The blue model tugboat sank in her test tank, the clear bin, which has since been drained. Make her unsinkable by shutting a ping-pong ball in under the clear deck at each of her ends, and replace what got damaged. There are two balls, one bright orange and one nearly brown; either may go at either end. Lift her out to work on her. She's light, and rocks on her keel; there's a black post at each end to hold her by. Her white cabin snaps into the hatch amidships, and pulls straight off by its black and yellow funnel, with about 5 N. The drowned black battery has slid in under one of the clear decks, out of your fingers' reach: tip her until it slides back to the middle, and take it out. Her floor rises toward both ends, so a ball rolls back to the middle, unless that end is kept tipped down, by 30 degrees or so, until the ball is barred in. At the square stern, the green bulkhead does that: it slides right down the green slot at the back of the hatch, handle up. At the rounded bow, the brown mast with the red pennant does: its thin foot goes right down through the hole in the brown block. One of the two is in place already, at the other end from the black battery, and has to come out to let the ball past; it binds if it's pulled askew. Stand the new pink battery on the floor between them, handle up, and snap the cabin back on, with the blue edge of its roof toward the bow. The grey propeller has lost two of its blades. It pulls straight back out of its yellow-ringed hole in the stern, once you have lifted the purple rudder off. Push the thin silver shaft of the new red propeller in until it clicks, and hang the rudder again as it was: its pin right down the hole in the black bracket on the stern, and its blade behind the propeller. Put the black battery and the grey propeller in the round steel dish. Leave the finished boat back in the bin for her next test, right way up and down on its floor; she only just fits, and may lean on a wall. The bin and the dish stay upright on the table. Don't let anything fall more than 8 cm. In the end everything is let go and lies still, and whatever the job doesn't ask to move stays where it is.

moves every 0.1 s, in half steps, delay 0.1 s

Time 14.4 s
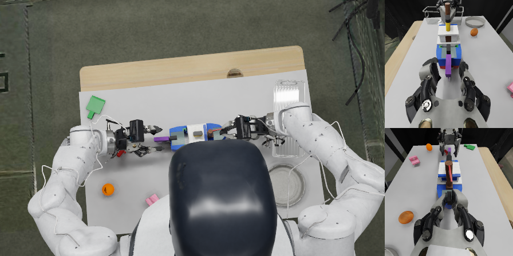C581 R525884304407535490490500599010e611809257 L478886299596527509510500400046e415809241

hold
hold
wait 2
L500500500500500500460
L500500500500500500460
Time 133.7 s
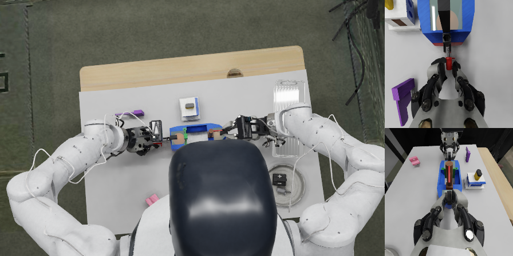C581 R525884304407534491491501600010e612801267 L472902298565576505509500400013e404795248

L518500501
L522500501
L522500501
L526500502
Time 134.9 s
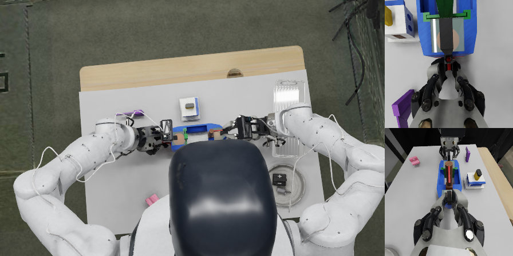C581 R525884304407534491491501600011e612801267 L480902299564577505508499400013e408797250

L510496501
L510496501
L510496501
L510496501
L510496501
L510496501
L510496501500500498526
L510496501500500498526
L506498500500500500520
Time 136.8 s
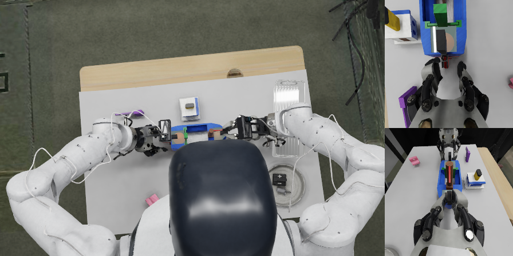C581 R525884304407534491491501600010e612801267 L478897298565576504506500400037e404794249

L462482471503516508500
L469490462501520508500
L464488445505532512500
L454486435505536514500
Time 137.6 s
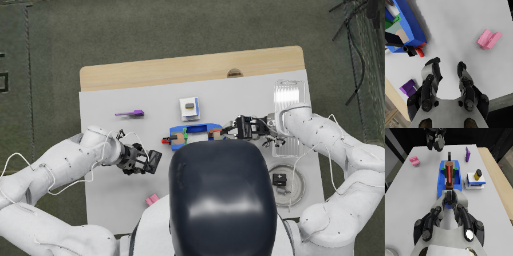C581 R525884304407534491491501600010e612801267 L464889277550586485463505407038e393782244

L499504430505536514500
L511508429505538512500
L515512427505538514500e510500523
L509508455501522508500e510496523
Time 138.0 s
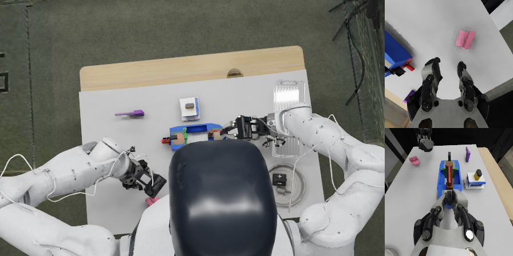C581 R525884304407534491491501600010e612801267 L465890263536591478440505420038e392781244

L509506457501522508500
L507510452505528512500
L511508453501522508500
L504516466502514506500
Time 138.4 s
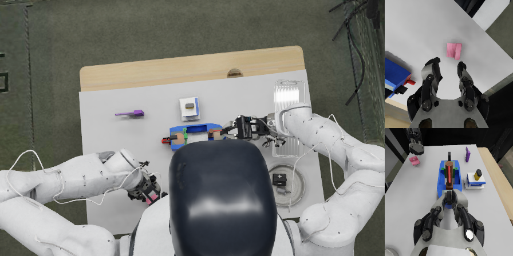C581 R525884304407534491491501600010e612801267 L469891254527593475426503432038e395782248

L500524474502512506500e518504527
L504524470500510506500e522502532
L497522484504510506500
L495516488502506504500
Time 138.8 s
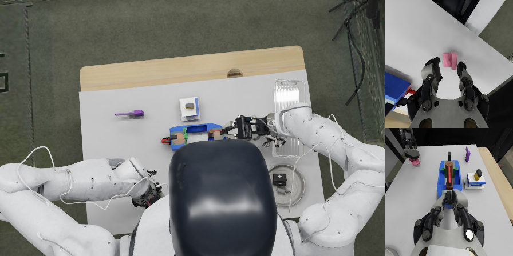C581 R525884304407534491491501600010e612801267 L471895248522594474421501439038e398784252

L495516492
L494518494e511500517
L494518494e513498519
L490516499
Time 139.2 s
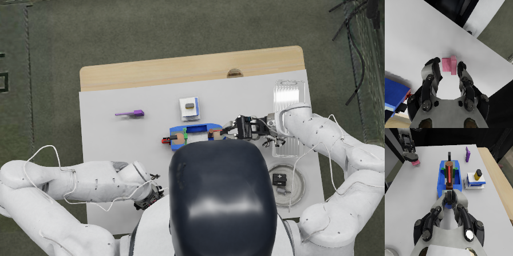C581 R525884304407534491491501600010e612801267 L472897246521594473420501440038e400785254

L492516499502502502500
L494514498
L494510496
L492506499e504498506
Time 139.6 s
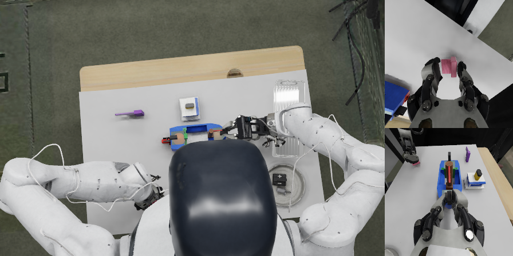C581 R525884304407534491491501600010e612801267 L472899246521594474420501441038e402785256

L492504499
L492504501
L492504501
L492504501
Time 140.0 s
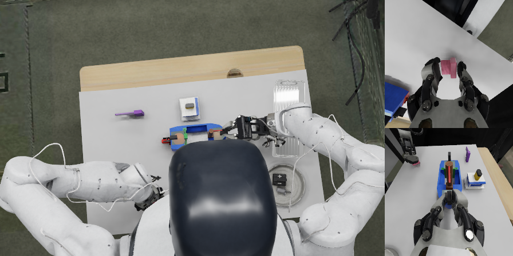C581 R525884304407534491491501600010e612801267 L472900246521594474420501441038e402785256

L492504503
L492502503
L492502501
L492504501
L492504501
L492504501
L492504501
L492504501
L494502502
L494500502
L496500500
hold
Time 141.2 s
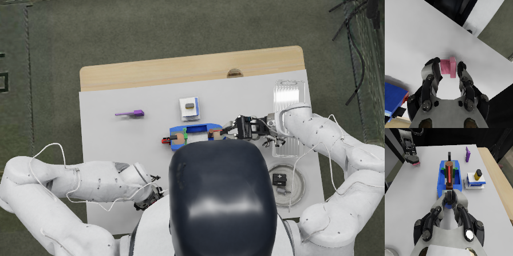C581 R525884304407534491490501600010e612801267 L472900246520594474420501441038e402785256

hold
hold
L498490500500500502526
L498478500500498502526
L500470504502488506516
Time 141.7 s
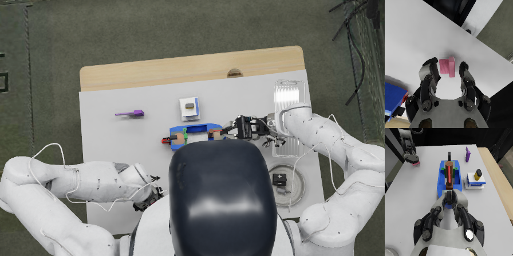C581 R525884304407534491490501600010e612801267 L471899245519595474420500440054e402785256

L500468506503480510500
L502478502501472514500e494498496
L502488500501468516500e502504498
L502492504503468516500
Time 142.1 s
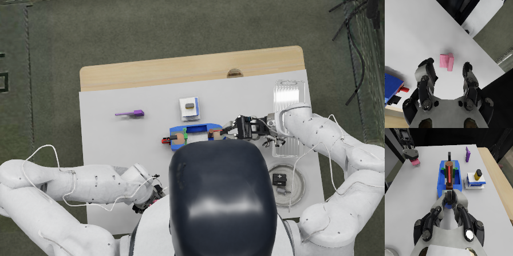C581 R525884304407534491490501600010e612801267 L470894246515596478432494427063e400784254

L504492500503468516500
L504492498503468516500
L506492498503466516500
L504492500503466516500
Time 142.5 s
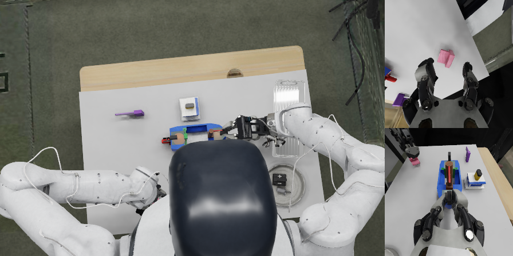C581 R525884304407534491490501600010e612801267 L470892247506598483453488413063e401787253

L504492500503468516500
L504496500503468516500
L506498500503466514500
L504502500503466516500
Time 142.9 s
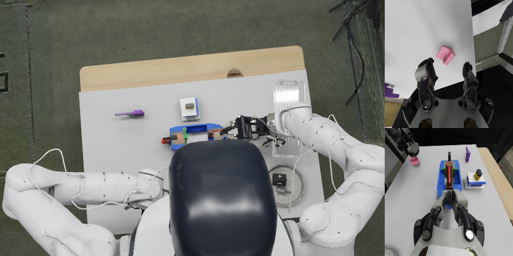C581 R525884304407534491490501600010e612801267 L470891247497599486478486404063e403790253

L502506500501466516500
L504508500501468516500
L502508502503468518500
L502508500503466516500
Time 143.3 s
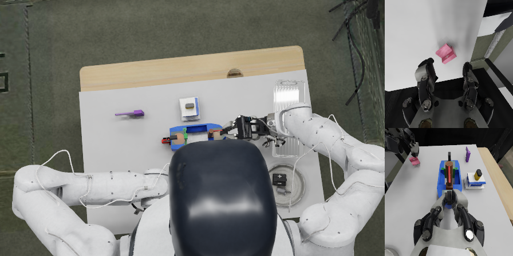C581 R525884304407534491490501600010e612801267 L469892248488598486504486401063e407795252

L502508500503466516500
L502508500503466516500e528506524
L504506500501466516500e532502530
L497506510503470518500
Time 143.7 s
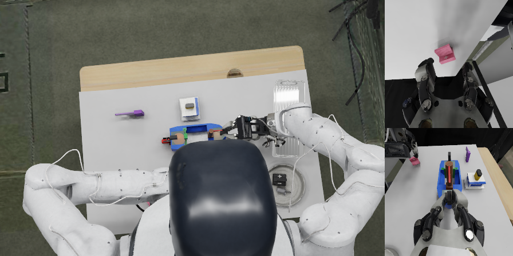C581 R525884304407534491490501600010e612801267 L470894247480596483531490405063e412798254

L498508506505468518500
L502512502503468516500
L502516498501470514500e530500526
L502522502501482508500e530494530
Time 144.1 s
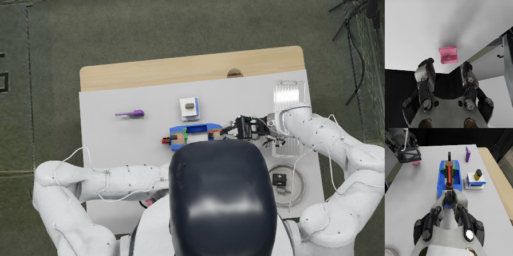C581 R525884304407534491490501600010e612801267 L469895247472594479553496415063e417800256

L497526512504496504500
L498524504502496504500
L500518498e519496515
L502516498e517490521
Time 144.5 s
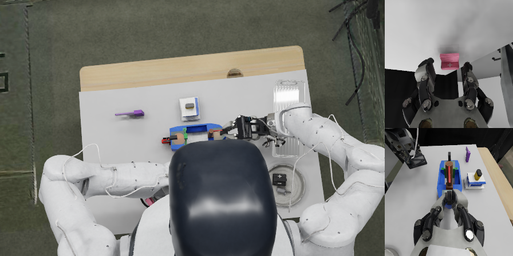C581 R525884304407534491490501600010e612801267 L469900248470593478558499419063e421800259

L497514508
L498514506
L500514502
L502512498e513494515
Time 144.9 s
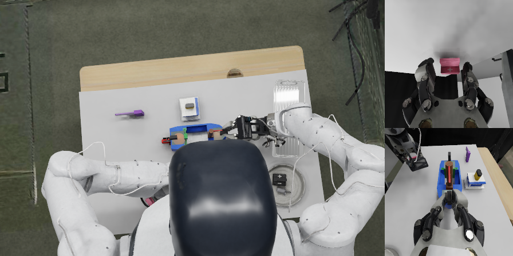C581 R525884304407534491490501600010e612801267 L469903248470593478558500419063e423799262

L502506498e513492515
L499502508
L500502504
hold
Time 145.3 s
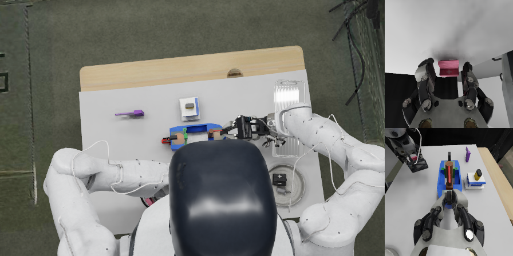C581 R525884304407534491490501600010e612801267 L469904248470593478558499419063e425799263

hold
L500500500500498500500
L498500500
L496498498500496500500
L496498496
Le503490510
Le505492510
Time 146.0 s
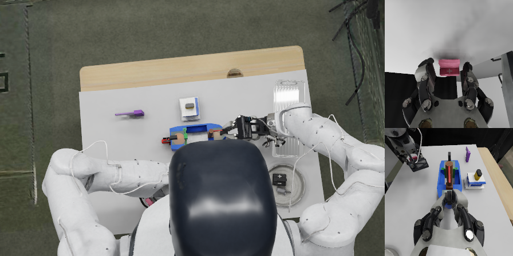C581 R525884304407534491490501600010e612801267 L468904247470593477560499420063e424799263

L500500506
hold
hold
hold
L502500502500498500460
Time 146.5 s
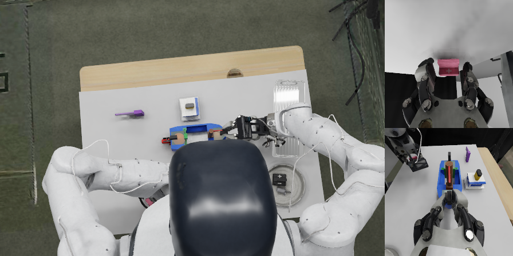C581 R525884304407534491490501600010e612801267 L468904247470593477560499420063e425798264

L502500502500498500460
L502500500500500500460
L502500500500500500460
L500500500500500500460
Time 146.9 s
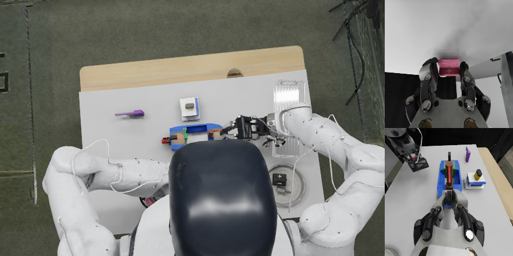C581 R525884304407534491490501600010e612801267 L468904247470593477560499420047e425798264

L500500500500500500460
hold
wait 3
L500500500500500500518
L500500500500500500518
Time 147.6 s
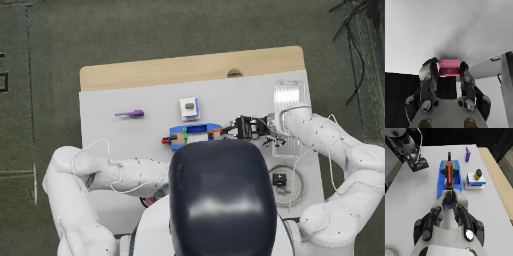C581 R525884304407534491490501600010e612801267 L468904247470593477560499420047e425798264

L500500500500500500515
hold
hold
hold
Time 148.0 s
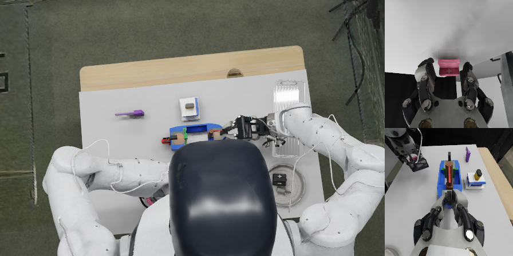C581 R525884304407534491490501600010e612801267 L468904247470593477560499420063e425798264

hold
L500498500
L500496500
L506484504
L508472507
L509468509
L509470509e506474526
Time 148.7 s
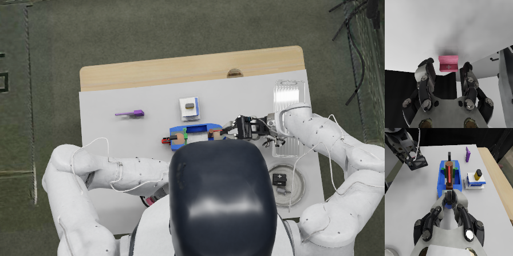C581 R525884304407534491490501600010e612801267 L470900248470593477560499420063e425796265

L506482506e507478522
L501494508
hold
hold
